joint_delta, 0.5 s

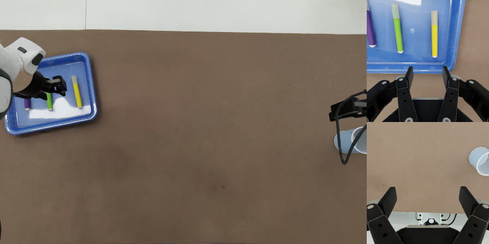R joints -4 0 5 -92 1 88 1, 538 -388 322, -8 3 -100, 1 -100 -3, 88. L joints 3 16 -8 -97 1 113 -15, 638 400 145, -1 -2 -100, 22 -98 2, 54. Camera 444 12 865, 15 -2 -99, 0 -100 2

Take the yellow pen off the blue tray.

L475612505527529587445496
